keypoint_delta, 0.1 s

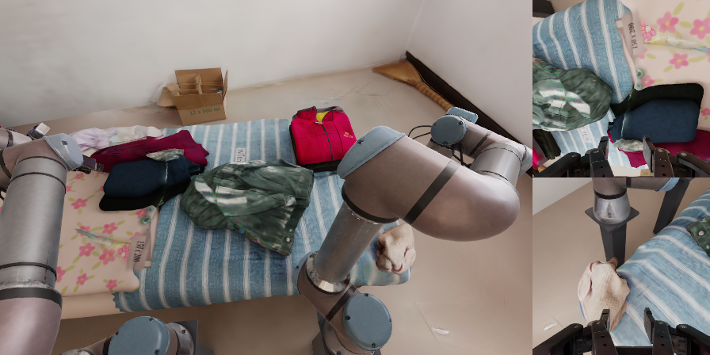R 460 749 492, -30 87 -38, -78 0 62, 45. L -521 570 503, 31 85 43, -95 27 16, 45. Camera 901, -2 78 63, 100 2 0

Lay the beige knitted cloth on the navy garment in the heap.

R506556471522499499510499481 L437495457493492518501501501
